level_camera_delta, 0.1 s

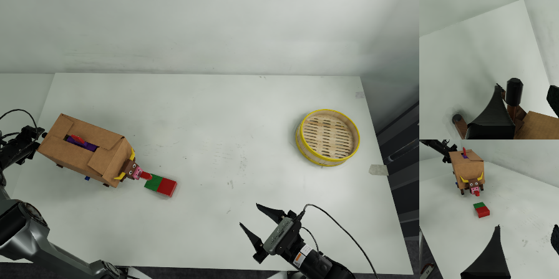R 99 684 100, -68 35 64, 69 0 73, 60. L -619 819 397, 3 67 74, 47 -66 58, 57. Camera 943, -1 91 43, 100 2 0

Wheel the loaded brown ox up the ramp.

R500500500500500500499 L505515506500499499499
